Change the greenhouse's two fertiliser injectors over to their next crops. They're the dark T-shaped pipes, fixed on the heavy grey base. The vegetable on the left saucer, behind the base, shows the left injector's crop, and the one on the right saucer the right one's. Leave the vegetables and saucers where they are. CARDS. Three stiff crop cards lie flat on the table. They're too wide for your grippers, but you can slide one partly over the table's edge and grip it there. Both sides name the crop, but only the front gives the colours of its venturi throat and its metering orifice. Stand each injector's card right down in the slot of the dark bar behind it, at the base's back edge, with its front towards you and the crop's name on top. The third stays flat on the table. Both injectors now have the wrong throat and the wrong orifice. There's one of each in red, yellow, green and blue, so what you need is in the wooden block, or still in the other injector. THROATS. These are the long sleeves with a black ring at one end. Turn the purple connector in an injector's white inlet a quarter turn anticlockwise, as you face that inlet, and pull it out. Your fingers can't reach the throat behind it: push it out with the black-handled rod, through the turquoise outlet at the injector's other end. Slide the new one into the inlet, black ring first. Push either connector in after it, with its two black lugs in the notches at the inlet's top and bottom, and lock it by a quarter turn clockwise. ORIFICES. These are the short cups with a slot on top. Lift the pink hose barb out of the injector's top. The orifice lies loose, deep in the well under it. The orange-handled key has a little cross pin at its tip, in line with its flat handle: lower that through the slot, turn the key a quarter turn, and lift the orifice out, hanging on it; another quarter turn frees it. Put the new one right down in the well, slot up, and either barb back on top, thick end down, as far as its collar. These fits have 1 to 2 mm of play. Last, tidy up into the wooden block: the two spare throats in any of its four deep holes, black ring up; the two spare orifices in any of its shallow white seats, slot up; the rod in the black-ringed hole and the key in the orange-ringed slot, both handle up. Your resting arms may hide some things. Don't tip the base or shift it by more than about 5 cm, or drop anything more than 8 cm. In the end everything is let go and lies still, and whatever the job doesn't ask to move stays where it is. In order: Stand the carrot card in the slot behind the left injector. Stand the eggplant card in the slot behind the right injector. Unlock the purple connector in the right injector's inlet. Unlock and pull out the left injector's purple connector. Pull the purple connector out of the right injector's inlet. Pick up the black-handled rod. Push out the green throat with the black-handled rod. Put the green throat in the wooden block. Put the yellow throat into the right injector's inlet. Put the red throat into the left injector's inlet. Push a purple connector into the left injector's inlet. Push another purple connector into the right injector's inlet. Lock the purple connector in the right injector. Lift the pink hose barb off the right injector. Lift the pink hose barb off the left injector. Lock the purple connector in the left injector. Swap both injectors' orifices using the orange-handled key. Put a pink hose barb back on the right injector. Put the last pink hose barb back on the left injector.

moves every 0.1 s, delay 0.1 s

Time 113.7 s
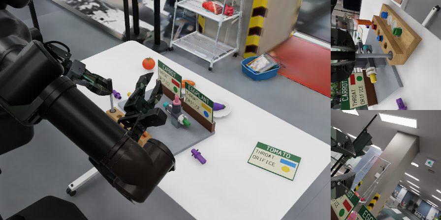C539 R497652491534477591558581499035e492632367 L455682506583555497504500600018e326611535

L500506500
L499507500
L499508500
L499508499
L500507500
